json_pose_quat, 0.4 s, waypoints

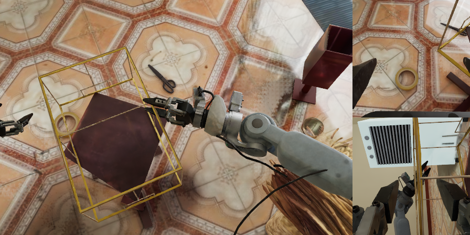R 489 61 456, 33 94 0, 0 -1 -100, 50. L 543 439 386, 75 -34 -57, -39 -92 3, 101. Camera 103 17 1198, 42 -3 -91, -8 -100 0
{"right": {"position": [0.489, 0.061, 0.456], "rotation": [0.695, -0.699, 0.118, -0.120], "gripper": 0.050}, "left": {"position": [0.543, 0.439, 0.386], "rotation": [0.106, 0.869, -0.169, 0.453], "gripper": 0.101}}

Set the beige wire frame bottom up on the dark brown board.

{"right": {"position": [0.474, 0.024, 0.455], "rotation": [0.697, -0.697, 0.119, -0.119]}}
